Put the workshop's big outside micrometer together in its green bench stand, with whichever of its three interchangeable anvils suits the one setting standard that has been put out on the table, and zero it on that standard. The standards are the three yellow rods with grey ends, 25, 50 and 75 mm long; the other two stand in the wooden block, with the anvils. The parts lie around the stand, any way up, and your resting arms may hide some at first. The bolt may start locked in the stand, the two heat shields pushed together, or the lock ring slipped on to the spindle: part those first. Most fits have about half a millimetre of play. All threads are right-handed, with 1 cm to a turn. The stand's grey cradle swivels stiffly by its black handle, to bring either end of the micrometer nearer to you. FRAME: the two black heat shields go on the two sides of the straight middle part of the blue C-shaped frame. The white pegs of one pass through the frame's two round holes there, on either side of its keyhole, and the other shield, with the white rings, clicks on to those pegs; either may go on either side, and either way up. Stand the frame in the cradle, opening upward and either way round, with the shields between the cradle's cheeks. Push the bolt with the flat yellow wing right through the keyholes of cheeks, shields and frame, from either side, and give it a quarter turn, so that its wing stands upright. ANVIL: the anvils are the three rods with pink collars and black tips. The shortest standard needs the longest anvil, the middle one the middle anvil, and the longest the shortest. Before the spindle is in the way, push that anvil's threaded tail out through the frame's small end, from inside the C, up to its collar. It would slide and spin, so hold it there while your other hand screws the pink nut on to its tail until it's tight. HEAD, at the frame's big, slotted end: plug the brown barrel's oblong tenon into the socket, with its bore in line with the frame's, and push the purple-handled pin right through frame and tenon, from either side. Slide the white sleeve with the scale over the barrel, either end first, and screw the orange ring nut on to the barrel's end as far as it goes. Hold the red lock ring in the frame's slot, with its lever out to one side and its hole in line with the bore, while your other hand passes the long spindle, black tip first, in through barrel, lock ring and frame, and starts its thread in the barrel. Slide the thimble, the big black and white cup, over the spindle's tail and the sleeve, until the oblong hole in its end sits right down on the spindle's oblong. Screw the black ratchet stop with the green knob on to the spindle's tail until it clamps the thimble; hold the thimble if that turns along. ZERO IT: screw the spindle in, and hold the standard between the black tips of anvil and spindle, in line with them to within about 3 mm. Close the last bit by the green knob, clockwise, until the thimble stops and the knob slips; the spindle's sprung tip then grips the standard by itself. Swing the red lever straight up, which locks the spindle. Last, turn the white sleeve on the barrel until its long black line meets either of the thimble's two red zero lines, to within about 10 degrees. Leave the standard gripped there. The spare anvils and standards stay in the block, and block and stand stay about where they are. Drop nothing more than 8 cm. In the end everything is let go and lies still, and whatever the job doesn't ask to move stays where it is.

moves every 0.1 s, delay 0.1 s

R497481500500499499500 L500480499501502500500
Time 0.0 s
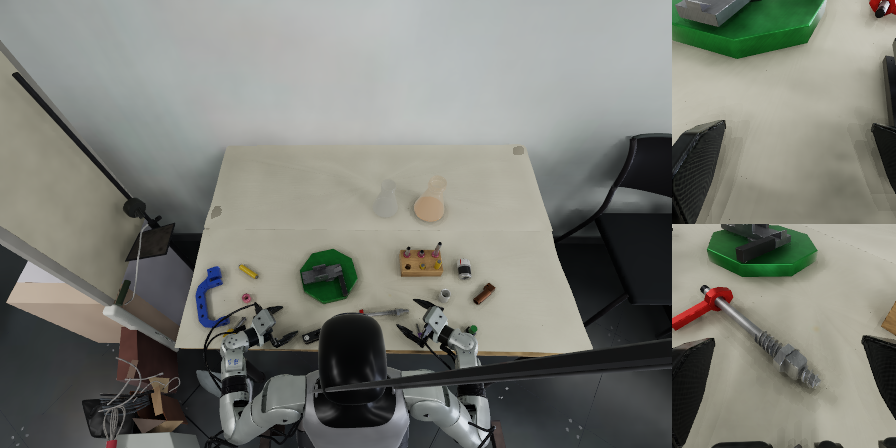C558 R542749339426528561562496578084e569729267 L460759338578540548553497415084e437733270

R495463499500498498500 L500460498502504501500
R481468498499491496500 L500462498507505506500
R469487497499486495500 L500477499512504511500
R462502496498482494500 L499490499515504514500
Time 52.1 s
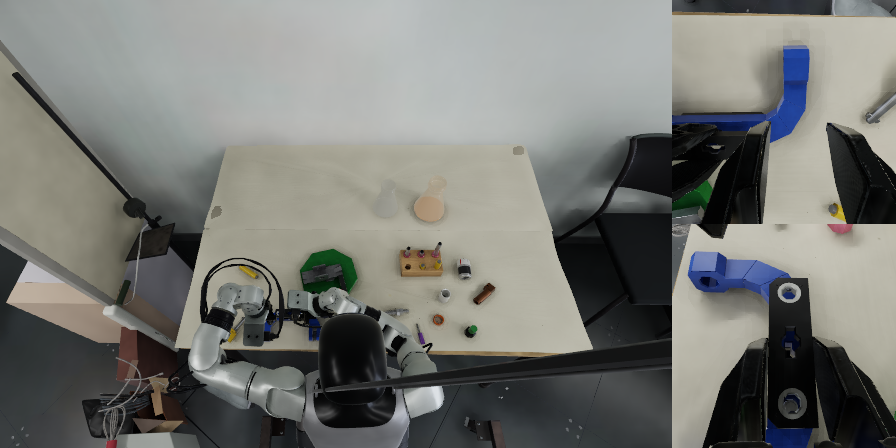C558 R459755341422563502501498600024e532728317 L444746332496600500400496504031e426698299

R501506500
R501507500
R500508499
R500509499
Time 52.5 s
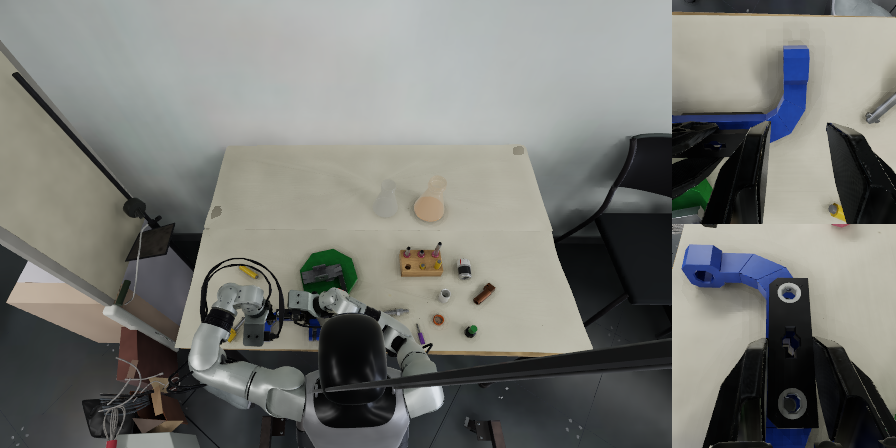C558 R460756341423563502501497600024e531728317 L444746332496600500400496504031e426698299

R500509499
R501507500
R502505499
R503506499
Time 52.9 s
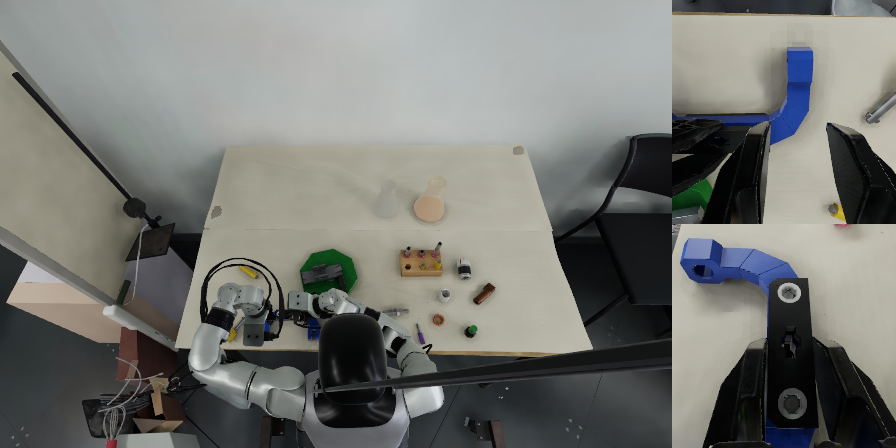C558 R459757341422562502500497600024e531728316 L444746332496600500400496504031e426698299

R503506499
R503505499
R503506499
R503505499
R503505499
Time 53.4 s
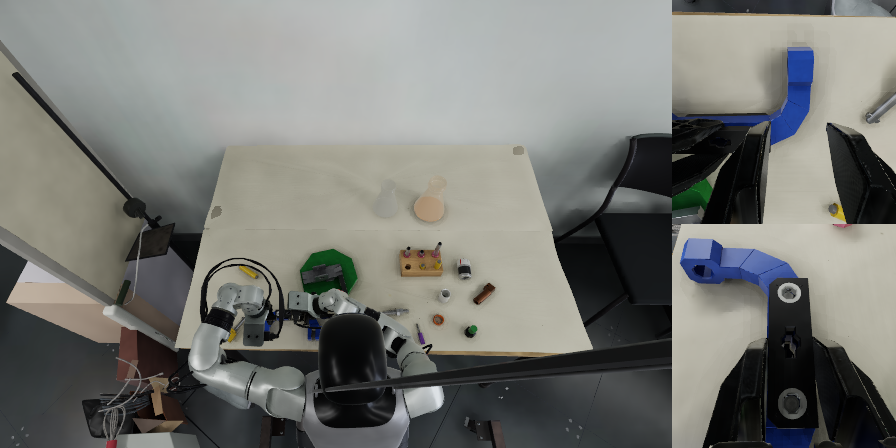C558 R459757341422562502500496600024e531729316 L444746332496600500400496504031e426698299

R503505499
R502504499
R502505499
R502505499
R502504499
R501506500
R500507501498501498490
R501506501498501498490
R502506500498501498490
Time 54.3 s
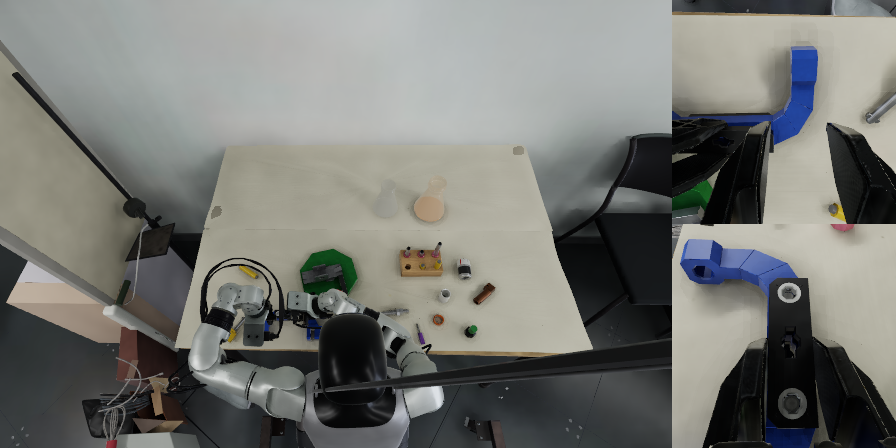C558 R458757341421561502500497600024e531729316 L444746332496600500400496504031e426698299

R503505500
R503506500498501498490
R503505500498501498490
R504505500499501498490
R504506500499501498490
